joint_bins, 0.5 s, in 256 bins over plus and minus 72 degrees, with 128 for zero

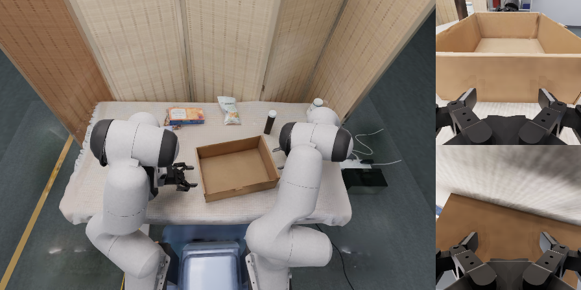R joints -11 49 -25 -103 58 79 -46, 465 -345 55, -12 92 -37, -94 -22 -26, 85. L joints -34 26 34 -154 -104 101 127, 366 73 58, 21 -90 -39, -97 -23 0, 85. Camera -157 -24 1125, 55 -2 -83, 0 -100 2

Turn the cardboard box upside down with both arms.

132 124 129 120 130 132 127 255 125 127 124 129 122 131 126 255
